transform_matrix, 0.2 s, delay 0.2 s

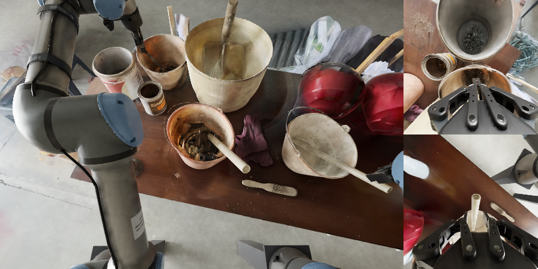R 280 -515 251, 0 0 -100, -43 90 0, 42. L 838 252 215, 1 -5 -100, 97 25 0, 4. Camera 151 1 790, 43 -1 -90, 0 -100 0
right matrix: -0.902 -0.432 0.005 0.280 -0.432 0.902 0.000 -0.515 -0.004 -0.002 -1.000 0.251; gripper: 0.042
left matrix: -0.253 0.967 0.015 0.838 0.966 0.253 -0.051 0.252 -0.053 0.001 -0.999 0.215; gripper: 0.004

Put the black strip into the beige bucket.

right matrix: -0.901 -0.433 0.004 0.281 -0.433 0.901 -0.002 -0.515 -0.003 -0.003 -1.000 0.251
left matrix: -0.252 0.968 0.015 0.838 0.966 0.252 -0.051 0.251 -0.053 0.002 -0.999 0.201; gripper: 0.000
